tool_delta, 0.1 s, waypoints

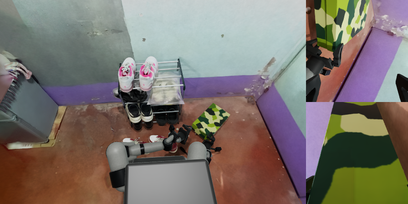R 439 1349 519, 37 19 91, -15 98 -14, 89. L 228 1132 467, 69 51 52, 25 -84 49, 90. Camera 1448, -2 84 54, 100 2 0

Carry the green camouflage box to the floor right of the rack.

R503519481499500500501 L500499500499500500501
